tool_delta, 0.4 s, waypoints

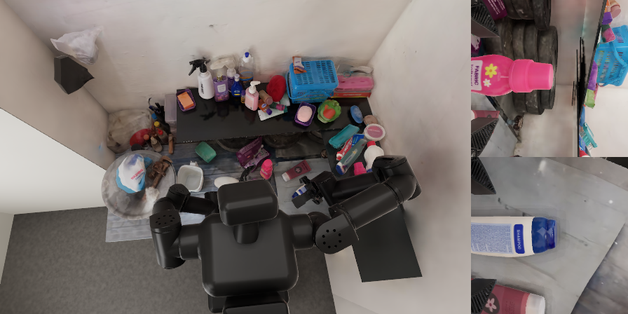R 354 1324 287, 4 98 18, -53 -14 84, 99. L 126 1262 376, 69 4 72, 72 -4 -69, 97. Camera 1391, -2 94 34, 100 2 0

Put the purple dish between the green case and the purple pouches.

R500500500500500500499 L584421450549492472500
